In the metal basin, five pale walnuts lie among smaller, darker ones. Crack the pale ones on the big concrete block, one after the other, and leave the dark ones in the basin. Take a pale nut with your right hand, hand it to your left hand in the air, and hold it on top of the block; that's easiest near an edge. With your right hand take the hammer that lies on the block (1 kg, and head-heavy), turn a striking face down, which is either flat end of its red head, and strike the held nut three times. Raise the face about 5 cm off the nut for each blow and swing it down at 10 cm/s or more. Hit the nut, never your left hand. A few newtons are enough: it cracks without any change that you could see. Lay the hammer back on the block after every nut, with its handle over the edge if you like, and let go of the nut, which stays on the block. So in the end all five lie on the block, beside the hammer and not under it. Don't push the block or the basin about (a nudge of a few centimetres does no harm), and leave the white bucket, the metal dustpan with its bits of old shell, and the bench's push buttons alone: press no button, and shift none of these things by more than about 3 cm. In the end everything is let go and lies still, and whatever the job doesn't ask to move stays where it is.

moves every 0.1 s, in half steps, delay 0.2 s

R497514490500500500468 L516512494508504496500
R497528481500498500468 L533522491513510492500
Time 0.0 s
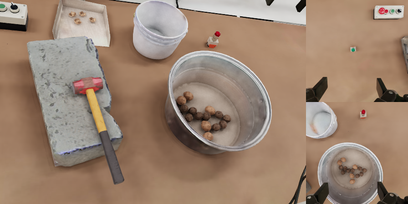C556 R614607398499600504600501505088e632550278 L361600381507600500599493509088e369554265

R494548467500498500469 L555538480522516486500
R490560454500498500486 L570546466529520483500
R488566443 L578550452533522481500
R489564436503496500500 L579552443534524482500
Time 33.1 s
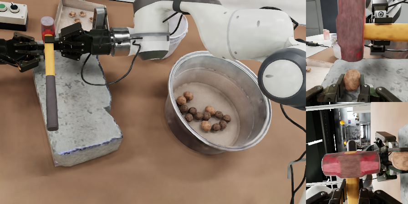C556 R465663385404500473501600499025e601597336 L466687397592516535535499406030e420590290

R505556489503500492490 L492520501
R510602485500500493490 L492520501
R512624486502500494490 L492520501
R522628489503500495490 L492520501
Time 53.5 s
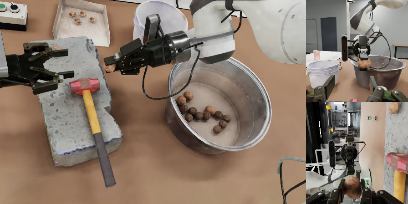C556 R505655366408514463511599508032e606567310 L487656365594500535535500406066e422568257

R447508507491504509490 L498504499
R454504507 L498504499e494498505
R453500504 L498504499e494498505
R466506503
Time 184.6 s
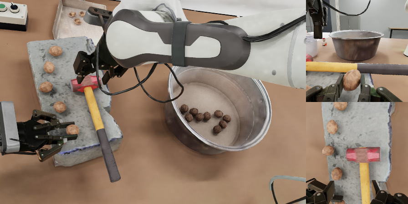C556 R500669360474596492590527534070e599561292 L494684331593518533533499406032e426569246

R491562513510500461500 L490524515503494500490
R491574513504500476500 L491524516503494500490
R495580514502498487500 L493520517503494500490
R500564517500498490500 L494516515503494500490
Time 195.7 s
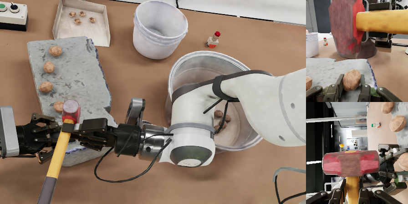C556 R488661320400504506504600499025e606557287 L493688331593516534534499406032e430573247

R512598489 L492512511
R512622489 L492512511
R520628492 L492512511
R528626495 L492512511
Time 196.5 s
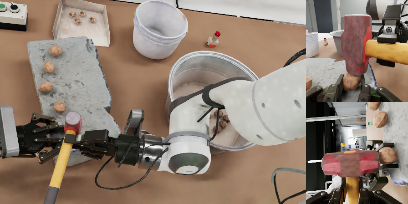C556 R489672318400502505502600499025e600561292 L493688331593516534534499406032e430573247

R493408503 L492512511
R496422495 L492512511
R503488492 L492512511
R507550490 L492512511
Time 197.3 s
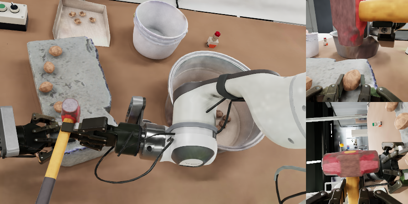C556 R488662319400505505505600499025e607556286 L493688331593516534534500406032e430573247

R516548501e476526549 L492512511
R502472504 L492512511
R504446505 L493512510
R507422505 L492512511
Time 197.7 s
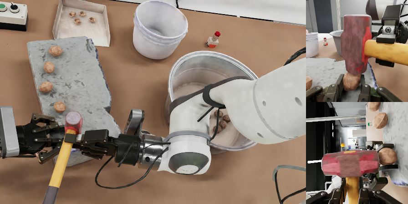C556 R490672318400502505502600499025e600561292 L493688331593516534534500406032e430573247

R512420514502496490490 L492512511
R518434523504492481490 L492512511
R523466530504488466490 L493512510
R522492538505484457490 L493512510
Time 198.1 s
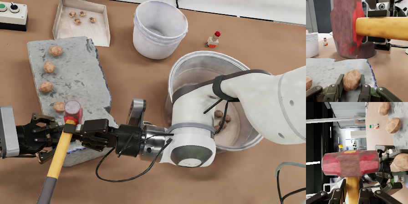C556 R489664321400507506506600499025e607556287 L493688331593516534534500406032e430573247

R518510544507484451490 L492512511
R512520550508484450490 L492512511
R508526552508484450490 L493512510
R504528554508484450490 L492512511
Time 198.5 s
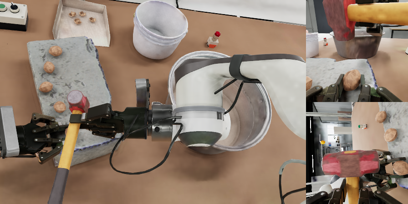C556 R493661326404529501529596502025e615553280 L493688331593516534534500406032e430573247

R501530554508486450490 L493512510
R499532553508486447490 L493512510
R497536554508486447490 L492512511
R494542554508486447490 L493512510
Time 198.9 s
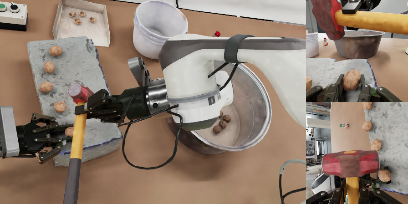C556 R496663333415553496553585508025e616552280 L493688331593516534534500406032e430573247

R492546558508486447490 L492512511
R492552560508486447490 L493512510
R494552564508486447490 L493512510
R496554568507486449490 L492512511
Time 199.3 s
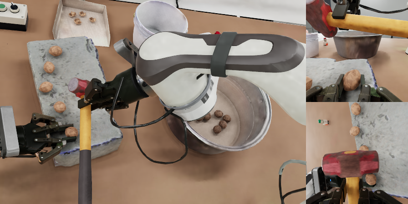C556 R497664339434575493573566515025e614553281 L493688331593516534534500406032e430573247

R499554568505486447490 L492512511
R499554568503484446490 L492512511
R500554570505484445490 L493512510
R500556570506484443490 L493512510
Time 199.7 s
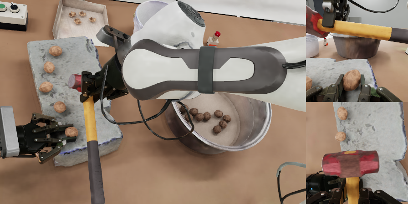C556 R499667346456590493587544522025e610555285 L493688331593516534534500406032e430573247

R498562572506484443490 L492512511
R500568570507484441490 L493512510
R500584566506486450490 L493512510
R499594560505488462490 L493512510
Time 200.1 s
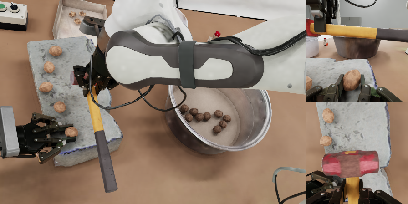C556 R500669352481598493594520528025e603559291 L493688331593516534534500406032e430573247

R504594554503490471490 L493512510
R509590543503492478490 L493512510
R515580535503494482490 L493512510
R515570528502494487490e472534534 L493512510
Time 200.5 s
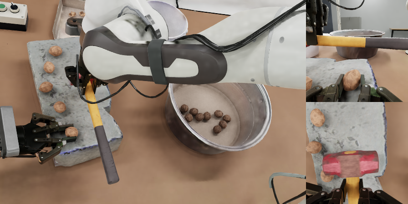C556 R499676357495600494595506532025e594565296 L493688331593516534534500406032e430573247

R516564526504494488490e477530530 L493512510
R514562525502494490490 L493512510
R513562524502494490490 L493512510
R513564524502494490490 L492512511
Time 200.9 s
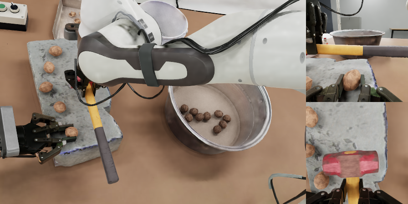C556 R499680358498600494595504532025e591568298 L493688331593516534534500406032e430573247

R513566524501494491490 L493512510
R513562524501494491490 L493512510
R513556524501494491490 L493512510
R514550522501494491490 L493512510
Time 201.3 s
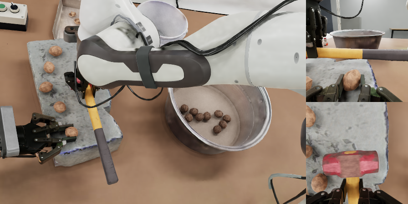C556 R499683358498600494595504532025e591568298 L493688331593516534534500406032e430573247

R512546521501494491490 L493512510
R512546521501494491490 L493512510
R512546521501494491490 L493512510
R511542520500496493490 L493512510
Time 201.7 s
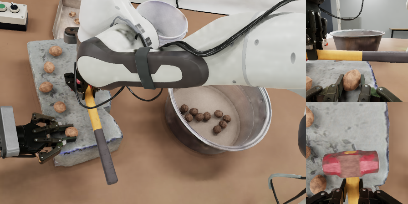C556 R499684359499600494595503532025e590569299 L493688331593516534534500406032e430573247

R507532515 L493512510
R501518508 L493512510
L493512510
L493512510
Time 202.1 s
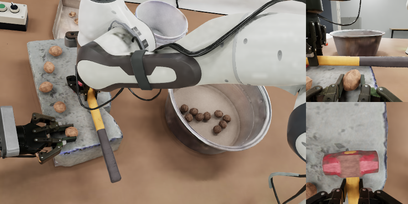C556 R501689361502600494594500533025e589571302 L493688331593516534534500406032e430573247

L493512510
L493512510
L493512510
R501500498500498500538 L495506507499496504514
R501500498500498500538 L500500503499496504512
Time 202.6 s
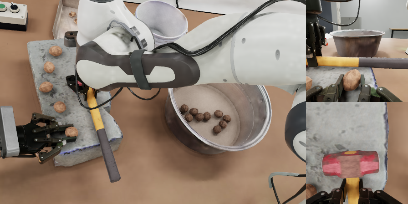C556 R501689361502600494594500534025e588572302 L493688331593516534534500406032e430573247

R501500498500498500538 L500500503499496504512
R506506495501498498528 L502498501499496504510
R515490489498498496516 L503492495
R518468485 L505492493
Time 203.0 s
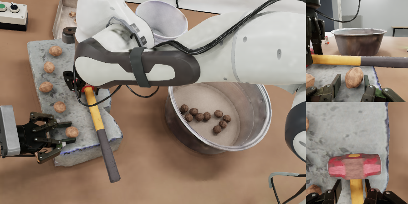C556 R499687363501600496594501534053e588572302 L493689332592518535536500407045e430573247

R524438487 L495480489500500500500
R529416491 L488466486
R533406491 L478454482500500497500
R549410496 L462434478
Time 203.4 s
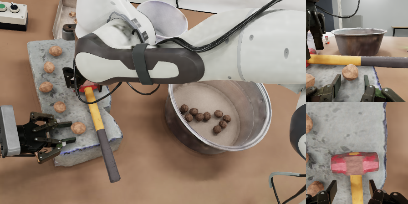C556 R499682362501600496594501534063e590570301 L493689332592518535536500407045e430573247

R566420500 L449416469499506494500
R582436501 L436414477499506492522
R595448500 L426416490499504487521e418438506
R603458496 L425430506499502484521e445462513
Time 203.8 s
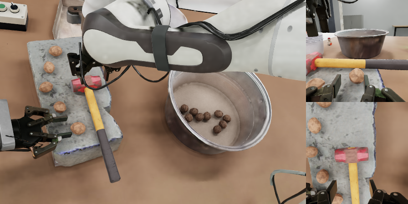C556 R503667363501600496594501534063e596565297 L489684335592518536536502407045e426570247

R605462493 L429442514500504483508
R607462490 L434456517500506483500
R606460488 L436462526500506483500
R606460488 L438468530499506484500
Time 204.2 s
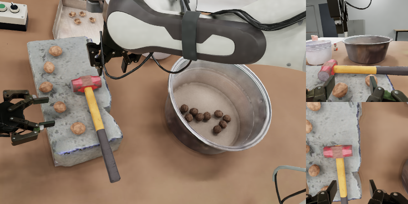C556 R514658365501600496594500534063e603560294 L478676340592514538538503407066e420565249

R603460489 L441474529498508486500e525528530
R600462489 L453478521495508487500e531530522
R591468488 L466482513495510489500
R578476486 L482488505493510493500
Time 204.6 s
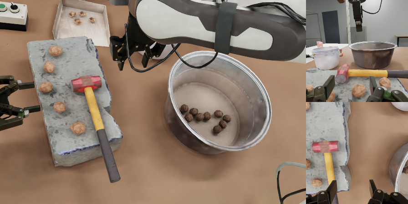C556 R527650366502600496594500534063e611555289 L468671348592507539539504408066e421567254

R556490486 L486488502493510493500
R538502485 L486484502494510491500e521520508
R525510486 L485480504494508491500e519520508
R519514487 L484482501493508493500
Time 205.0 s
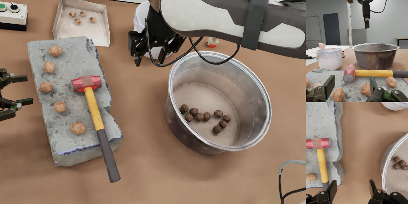C556 R535645366501600496594500534063e617553285 L463671351592505539539504408066e425570257

R518514488 L487484501493508493500
R516508491 L490482498493508493500
R511502495 L490482498494508491500
R507498497 L490482498494508491500e510512507
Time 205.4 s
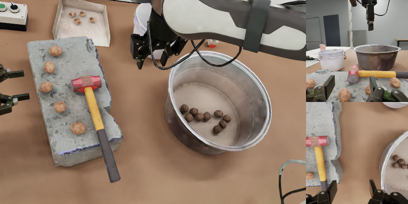C556 R537646365502600495594499534063e618553285 L461670354592503539538504408066e427573258

L491482496493508493500e510512507
L491484496493508493500
L495484494495508494500
R497502500 L497484490495508494500
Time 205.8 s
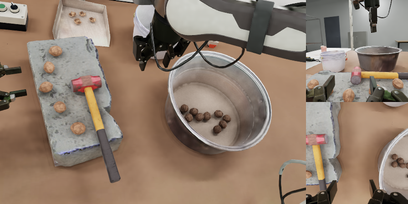C556 R538646364503600495594499535063e619552284 L459669356592502539539503408066e428574260

R496502502 L499484487495508494500
R496502502 L500484486493508493500
R496502502 L501484484492508494500
R496502502 L500484486492508494500
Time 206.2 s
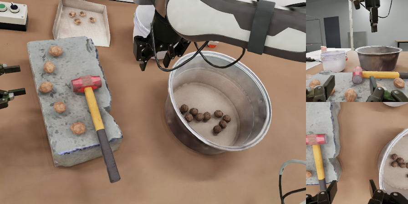C556 R538646364503600495594499535063e619552284 L458669356592502538538504408066e429576261

R496502502 L499488487493506495500
R496502502 L500492490497504498500
R496502502 L501496491
R496502502 L502500494
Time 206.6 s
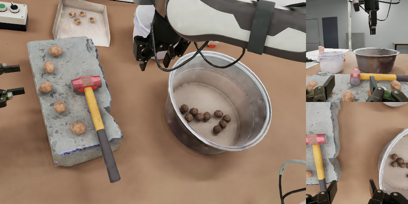C556 R538646364503600495594499535063e619552284 L458668356593500536536501407066e428575261

R496502502 L502500494
R496502502 L501500496
R496502502 L501500496
R496502502 L501500496
R497502500 L501500496
R497502500
hold
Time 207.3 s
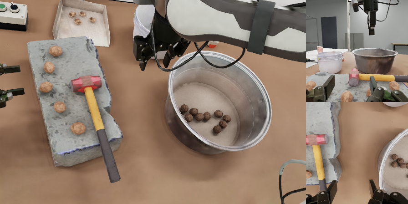C556 R538646364502600495594500535063e619552284 L458667355594500535535500406066e428575261

hold
hold
hold
hold
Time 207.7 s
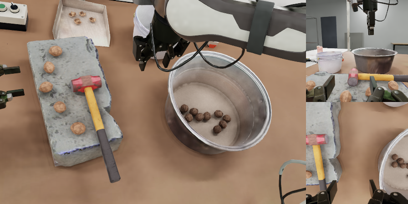C556 R538646364502600495594500535063e619552284 L458667354594501535535500406066e429575260

hold
hold
hold
hold
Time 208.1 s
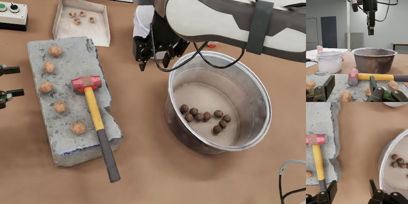C556 R538647364502600495594500535063e619552284 L458667354594501535535500406066e429575260

hold
hold
hold
hold
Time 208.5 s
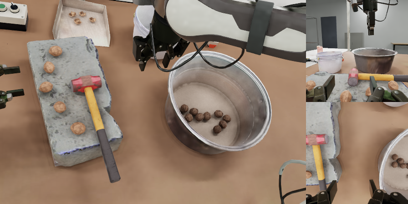C556 R538647364502600495594500535063e619552284 L458667354594501535535500406066e429575260

hold
hold
hold
hold
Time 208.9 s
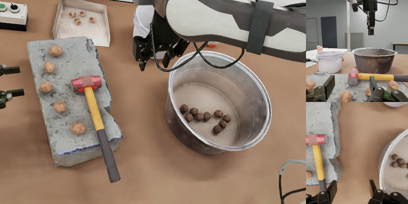C556 R538647364502600495594500535063e619552284 L458667354594501535535500406066e429575260

done
